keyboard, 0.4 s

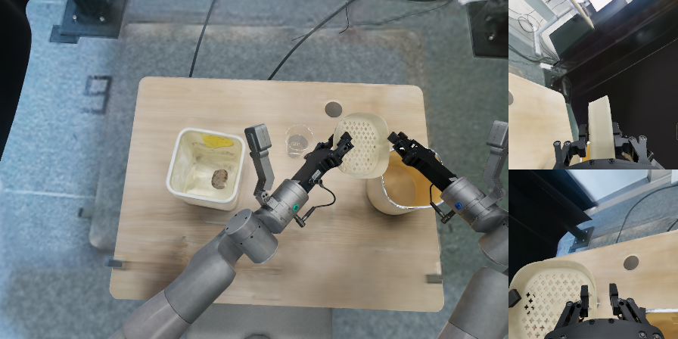R 298 678 257, -50 32 81, 77 59 24, 25. L 165 651 244, 65 13 75, 45 -86 -24, 29. Camera 890, 0 96 27, 100 0 0

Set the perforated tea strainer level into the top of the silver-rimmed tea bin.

R> a10 f6 w5 x1 L> x7
